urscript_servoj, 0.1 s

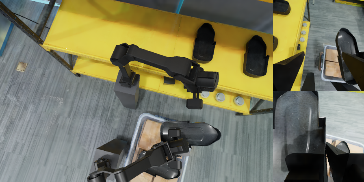R joints 33 98 60 -16 14 17, 379 -51 141, 61 12 -78, 20 -98 1, 1. L joints -7 84 85 -55 -1 -11, 375 213 304, 59 -4 -80, 6 -99 10, 85. Camera 127 -5 1003, -6 22 -97, 97 24 0
servoj([0.5746, 1.7086, 1.0472, -0.2721, 0.2358, 0.2924]) # right
rq_move(252) # right
servoj([-0.1135, 1.4574, 1.4806, -0.9521, -0.0237, -0.2006]) # left
rq_move(2) # left

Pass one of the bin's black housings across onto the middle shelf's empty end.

rq_move(255) # right
servoj([-0.2285, 1.6800, 1.6682, -1.1179, -0.0423, -0.3837]) # left
